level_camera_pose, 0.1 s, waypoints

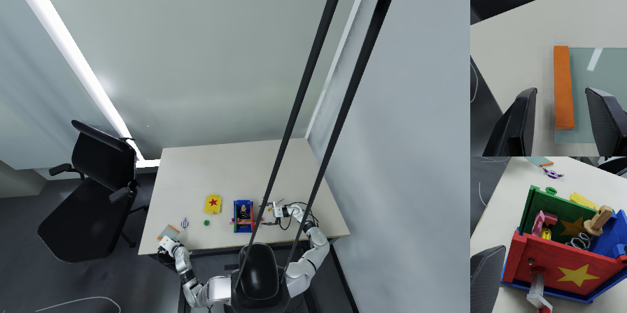R 125 948 402, -96 29 2, -9 -34 94, 79. L -395 1061 300, -75 50 44, 50 -1 86, 34. Camera 1094, -1 76 65, 100 2 0
R531737350404529502491466594079 L401765325425550544550499586034

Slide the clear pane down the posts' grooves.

R531737350404529501491467594079 L399768326425550543550500586032
